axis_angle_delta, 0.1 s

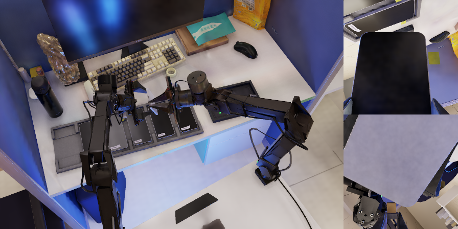R 348 -4 263, 47 84 -26, -64 13 -76, 11. L 405 -20 182, -5 -84 -55, 89 -29 35, 76. Camera -226 225 1209, 45 -24 -86, -48 -88 -1

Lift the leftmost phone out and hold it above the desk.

right position: 0.1 0.2 -0.3; rotation: -0.57 0.55 -0.61 0.5; gripper: 0.0
left rotation: 0.41 0.69 -0.60 0.1; gripper: 6.2
